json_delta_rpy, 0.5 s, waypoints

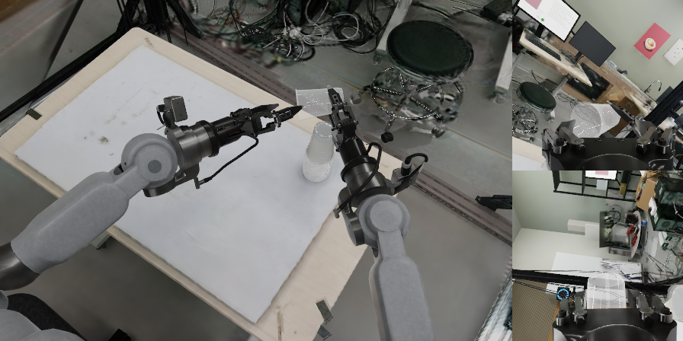R 688 241 296, 68 73 -2, 9 -11 -99, 55. L 599 293 324, 91 -40 -14, -22 -73 65, 88. Camera 92 27 1004, 44 29 -85, 56 -83 0

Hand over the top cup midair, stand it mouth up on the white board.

{"right": {"position": {"x": -1.2, "y": 0.5, "z": -4.0}, "rotation": {"roll": 35.4, "pitch": 27.0, "yaw": 9.5}, "grip": 0.60}, "left": {"position": {"x": 0.0, "y": 0.2, "z": 0.2}, "rotation": {"roll": 0.0, "pitch": -0.1, "yaw": 0.0}}}
